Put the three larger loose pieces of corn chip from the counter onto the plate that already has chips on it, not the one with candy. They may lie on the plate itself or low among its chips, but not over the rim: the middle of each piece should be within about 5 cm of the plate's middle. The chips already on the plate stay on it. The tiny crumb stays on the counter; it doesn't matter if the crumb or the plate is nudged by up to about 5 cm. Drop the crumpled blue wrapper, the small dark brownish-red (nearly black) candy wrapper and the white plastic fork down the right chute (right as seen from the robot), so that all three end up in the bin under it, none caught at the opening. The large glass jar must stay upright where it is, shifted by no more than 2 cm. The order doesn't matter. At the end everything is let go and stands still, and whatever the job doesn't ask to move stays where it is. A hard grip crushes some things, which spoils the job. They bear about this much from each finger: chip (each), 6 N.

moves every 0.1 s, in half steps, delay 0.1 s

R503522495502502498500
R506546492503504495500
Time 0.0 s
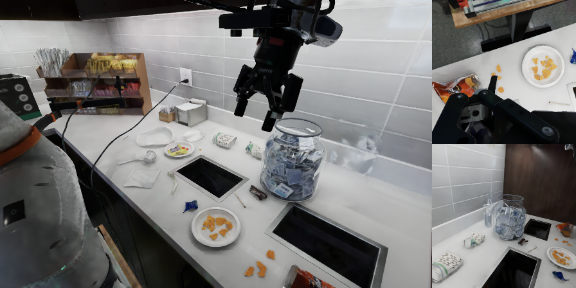C528 R515548347471594482452502588088e431476302

R509572486504506491500
R510590479504508491500
R509596475506510488484
R506596474505510487484
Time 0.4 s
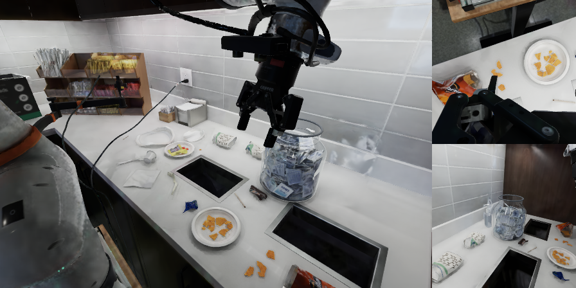C528 R517558346473595484454502589086e431476302

R506594474505510485487
R505592474505510485500
R506592472505510485500
R506592470505510485500
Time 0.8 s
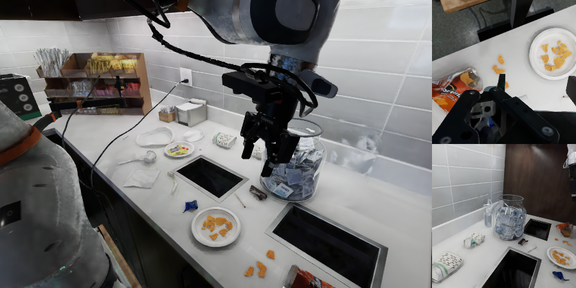C528 R519573344477596488458501591072e431476302

R508592470504510483500
R508592472502510483500
R508592472503510485500
R508592474503510485500
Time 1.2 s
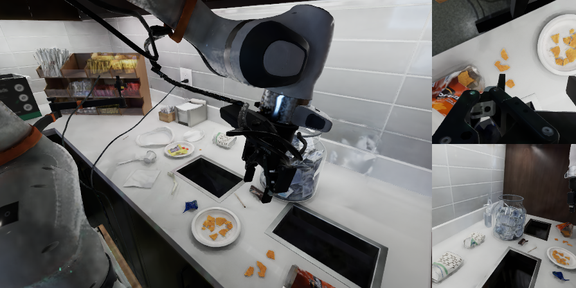C528 R521587341482598492462501592072e431476301

R512594473503510485500
R514596472503510485500
R515598474501510487500
R515598474501510487500
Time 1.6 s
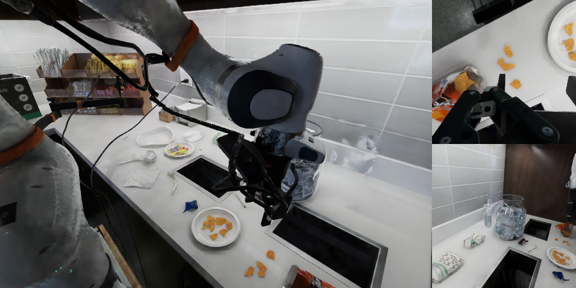C528 R522601338488599495466500594072e434476302

R517598474501510487500
R517596476501510487500
R512570481502508491500
R511560483502508491500
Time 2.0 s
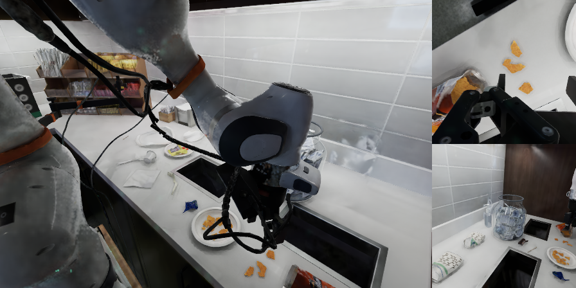C528 R524616335493600497470501595072e440476306

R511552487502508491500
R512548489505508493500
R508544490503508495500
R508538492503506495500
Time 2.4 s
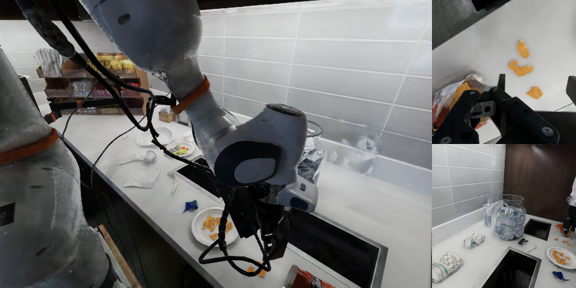C528 R525623333497600498472501596072e446477309

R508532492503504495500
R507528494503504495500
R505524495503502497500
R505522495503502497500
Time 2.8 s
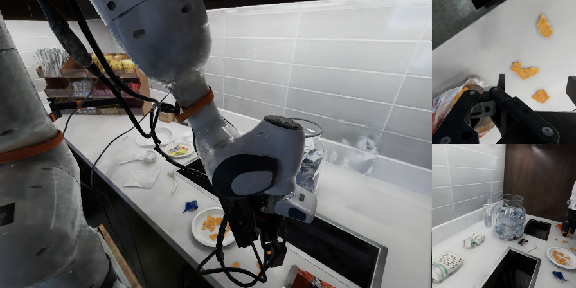C528 R526628332498600498475501597072e451478312

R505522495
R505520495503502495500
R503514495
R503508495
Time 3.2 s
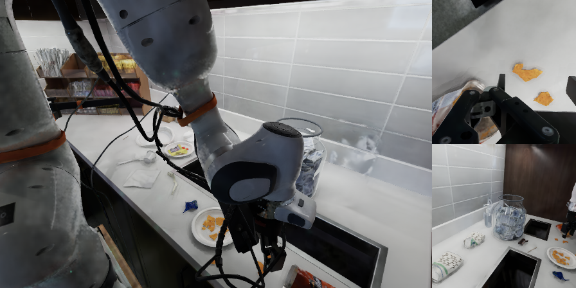C528 R526631332499600499476501597072e453478313

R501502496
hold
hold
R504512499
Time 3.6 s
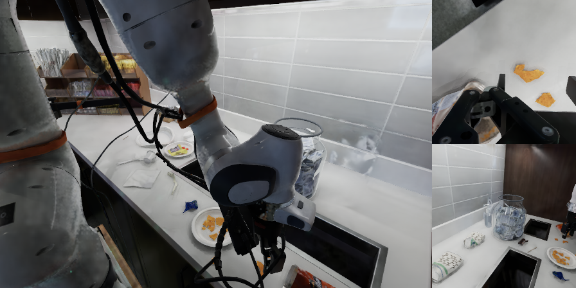C528 R526632331500600499476501597072e454479314

R506526501
R508536500502502500500
R509540502
R509536504
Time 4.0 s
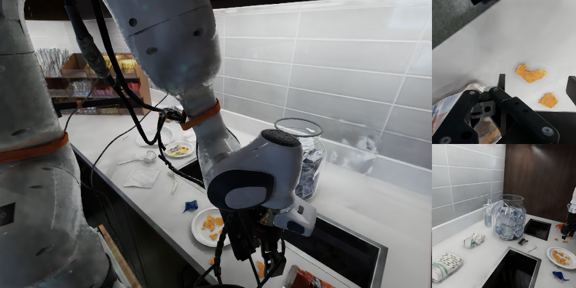C528 R527634331501600500477500597072e456479315

R510526508
R510520510
R511518512
R510516510
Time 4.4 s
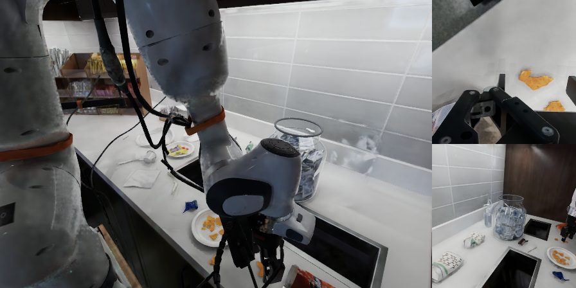C528 R527638330500600500478500598072e460481317

R508516510
R508514508
R506512507
R504510507
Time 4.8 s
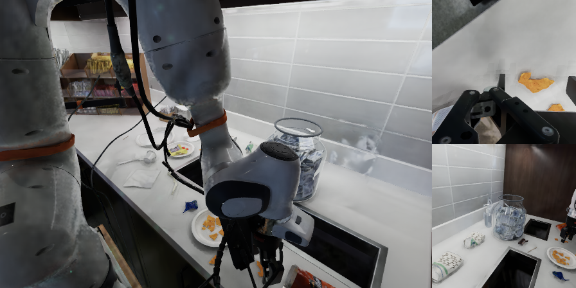C528 R527640330500600500478500597072e462482319

R506506507500500500483
R506504507500500500483
R506504507500500500486
R506502507
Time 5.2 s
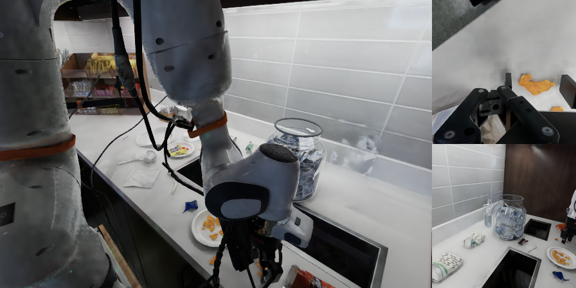C528 R526641330500600500478500597057e463482319

R506502507
R508502506
R505502505
R505502503
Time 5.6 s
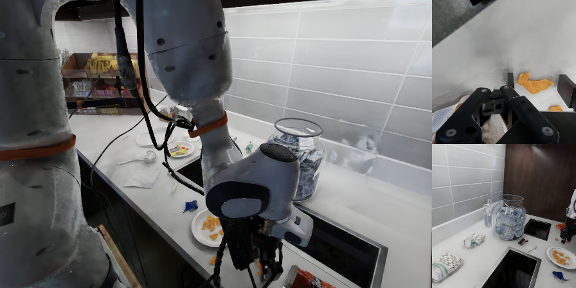C528 R527641331500600500477500597055e463482320

hold
hold
hold
hold
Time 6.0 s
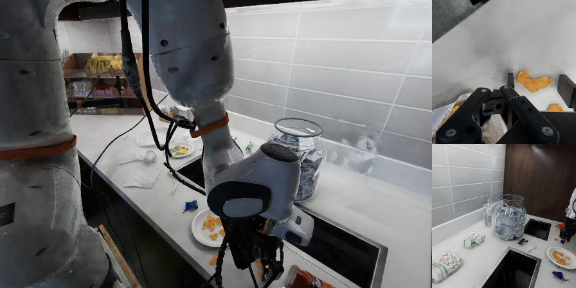C528 R527641331500600500477500597055e463483320

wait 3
R498502500
R498504500
R498506500
R500506500
R500506498
R502504498
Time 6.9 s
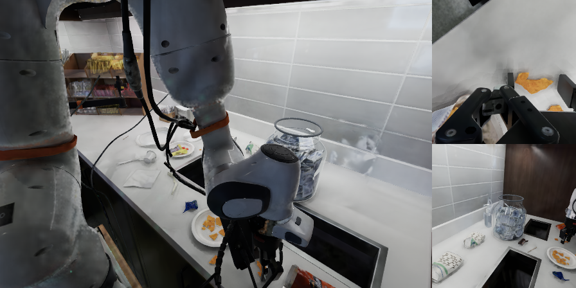C528 R527642331500600500478500598055e464483320

R502502498500498500489
R502502500500498500489
R500502498500498500492
R495500497
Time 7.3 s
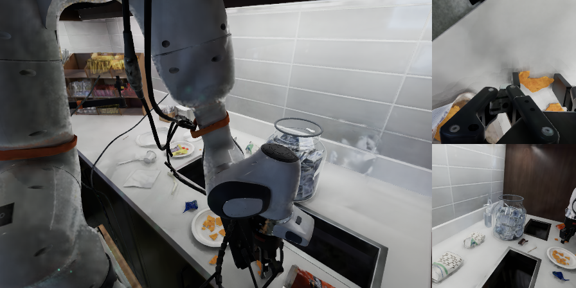C528 R528641332500600500478500598044e464483320

R495500497
R495500497
R495500497
R495500497
R495500497
R495500497
R495492497
R495484497
R493468497
R492454500
R487442507
R481434515
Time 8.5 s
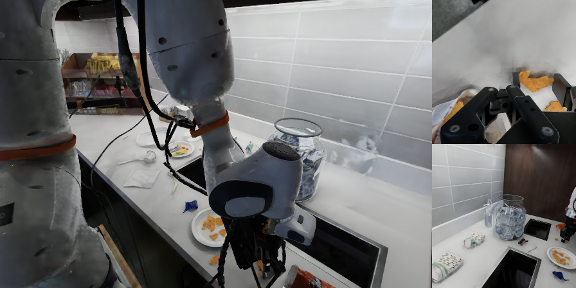C528 R528639331501600500476501597044e462482319

R479446515
R480462511
R481476506
R484486502
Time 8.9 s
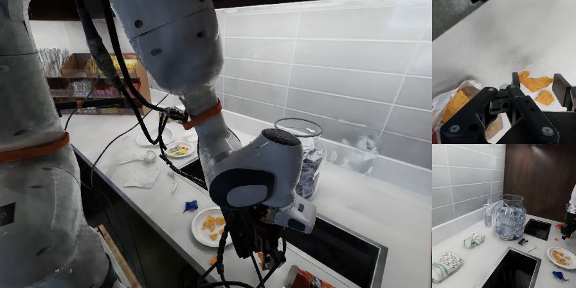C528 R528634333501600500476500597044e456480315

R486490501
R488490501
R490490502
R495490503
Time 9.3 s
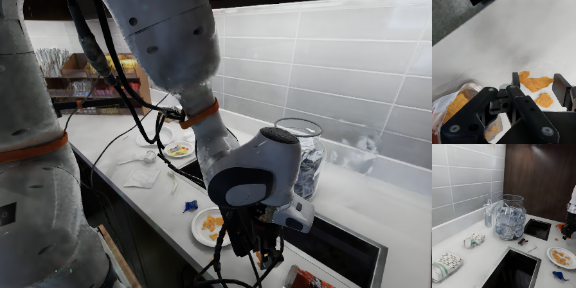C528 R526633332500600500477500597044e455479315

R496494501
hold
hold
hold
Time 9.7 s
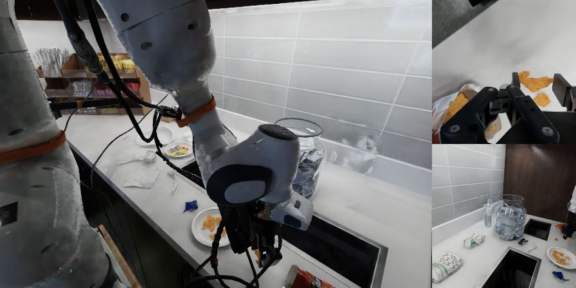C528 R525632333500600500477500597044e453479314

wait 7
R487502517500488500500
R471504533500476500500
R450504552500464500500
R436502563502454500500
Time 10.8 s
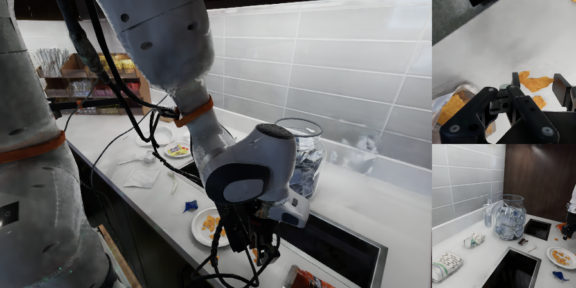C528 R523632335499600499472501596044e453478314

R429498569502450498500
R429496569503448497500
R431494569505448495500
R434494564505450495500
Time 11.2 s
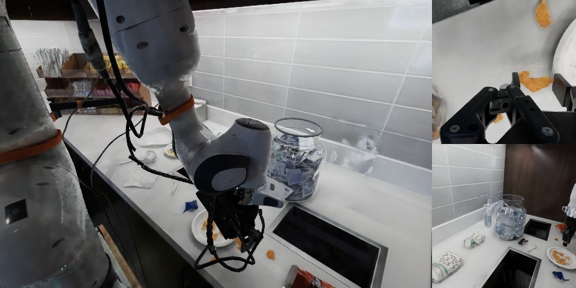C528 R513634345498600498451501587044e450478315

R453494547505462495500
R460494540505466495500
R469494534505470495500
R471494533505470495500
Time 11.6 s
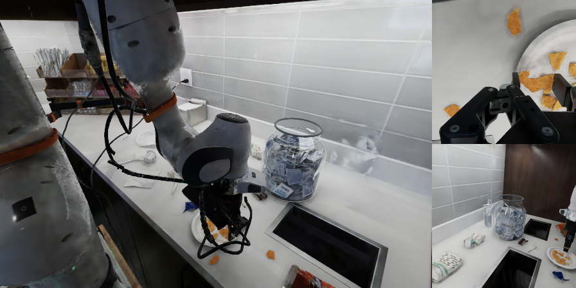C528 R505634352498600498435500576044e447477315

R472496533505474497500
R481496525505480497500
R487502517505486497500
R492506512505490497500
